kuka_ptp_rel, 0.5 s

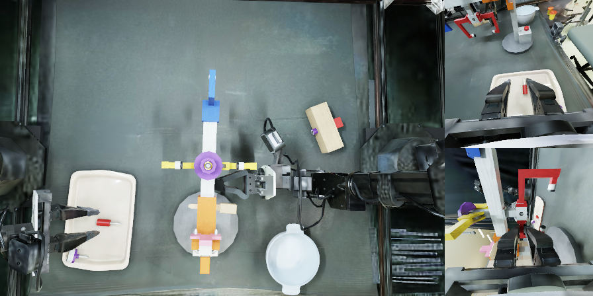R joints 8 20 54 11 -76 88, -36 -14 123, 3 100 1, -1 1 -100, 9. L joints -66 -17 72 -93 -51 52, -118 234 79, 0 -83 -56, -99 9 -13, 35. Camera -3 -2 699, 7 -5 -100, 0 -100 5

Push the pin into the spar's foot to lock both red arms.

R: PTP_REL {A1 -0.13, A2 -0.06, A3 0.03, A4 -0.14, A5 0.04, A6 0.03}
R: GRIP(0.0)
L: PTP_REL {A1 -3.40, A2 -1.34, A3 0.55, A4 -4.63, A5 1.16, A6 -2.15}
L: GRIP(35.2)
